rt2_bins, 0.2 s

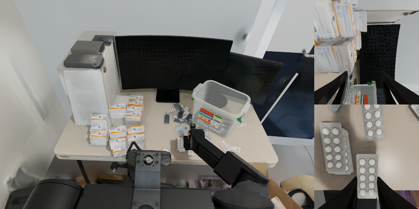R 492 -196 38, 20 0 -98, -2 -100 -1, 33. L 403 99 160, 98 19 -4, 4 -2 100, 56. Camera -124 -22 945, 73 2 -69, 4 -100 1

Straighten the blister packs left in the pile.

0 128 128 128 129 128 129 183 128 128 128 128 128 128 111
